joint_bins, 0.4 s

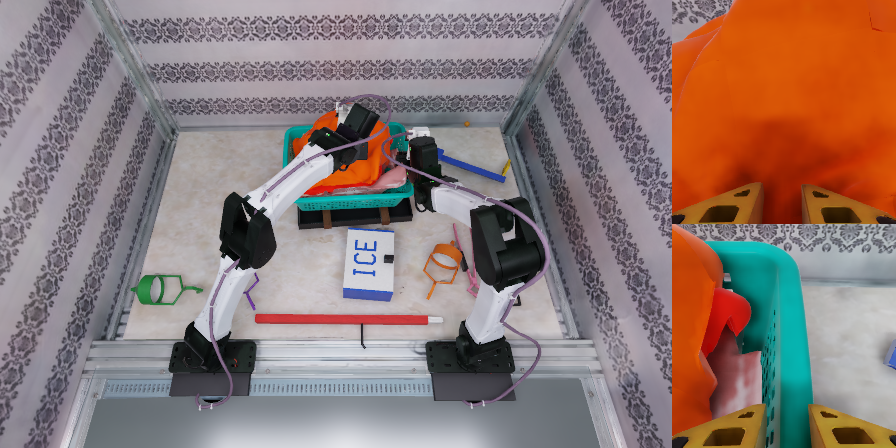R joints 16 106 64 11 10 8, 508 -188 146, 87 6 -50, 5 -100 -3, 16. L joints -40 133 131 -46 -27 -27, 507 -20 203, 75 -2 -66, -3 -100 0, 15. Camera -164 -4 945, 50 2 -87, 0 -100 -2

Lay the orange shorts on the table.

128 128 128 128 128 128 2 124 121 142 138 117 134 0
